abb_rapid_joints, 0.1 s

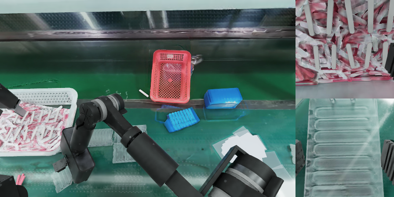R joints -59 113 48 -55 37 87 -79, 316 193 35, -32 44 -84, 81 59 0, 68. L joints -116 -107 87 -105 21 129 9, 490 422 115, 0 0 -100, -1 -100 0, 80. Camera 229 -85 619, 53 4 -84, 2 -100 -4
T_ROB_R: MoveAbsJ [-59.0,113.5,48.2,-55.2,37.2,86.8,-79.4], vmax, fine, tool0;
T_ROB_R: g_MoveTo 67.7;
T_ROB_L: MoveAbsJ [-115.5,-107.4,87.3,-105.1,21.4,128.9,9.0], vmax, fine, tool0;
T_ROB_L: g_MoveTo 80.0;

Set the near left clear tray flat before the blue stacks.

T_ROB_R: MoveAbsJ [-59.1,113.3,47.9,-55.6,37.0,86.8,-79.0], vmax, fine, tool0;
T_ROB_R: g_MoveTo 26.4;
T_ROB_L: MoveAbsJ [-115.7,-107.6,87.4,-105.0,21.5,128.9,8.8], vmax, fine, tool0;
